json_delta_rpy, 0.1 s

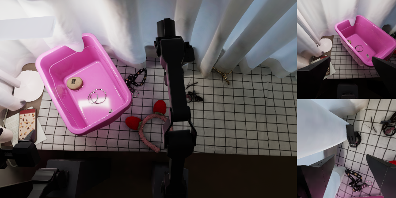R 480 -196 155, 32 -17 -93, -94 -21 -28, 63. L 153 231 339, 73 1 -68, 1 -100 0, 86. Camera 121 -125 859, 28 1 -96, 6 -100 0

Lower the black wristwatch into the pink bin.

{"right": {"position": {"x": 3.9, "y": -9.5, "z": -4.4}, "rotation": {"roll": 0.5, "pitch": 0.1, "yaw": -1.7}, "grip": 0.72}}
